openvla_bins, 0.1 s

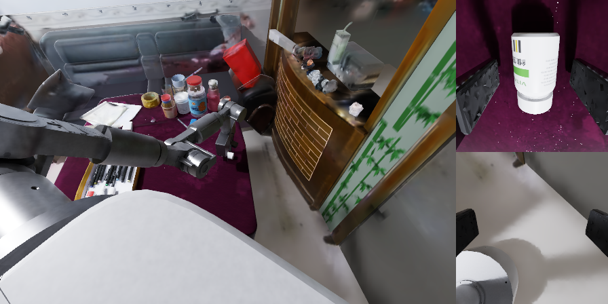R 517 515 631, 25 32 91, 81 44 -38, 94. L -2 10 1112, 4 60 80, -30 77 -57, 60. Base. Head 34 49. Camera 870, -1 -66 -75

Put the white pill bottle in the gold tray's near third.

128 128 128 128 128 128 254 128 129 129 128 128 128 143 128 128 128 128 128
